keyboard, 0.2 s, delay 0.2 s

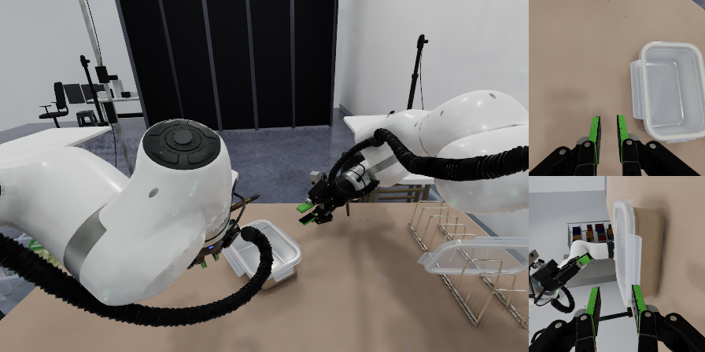R 85 403 609, -84 18 -51, 16 98 10, 40. L -132 361 409, -14 86 50, 86 -15 50, 23. Camera 502, -2 42 91, 100 6 0

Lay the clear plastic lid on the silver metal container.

R> a2 f1
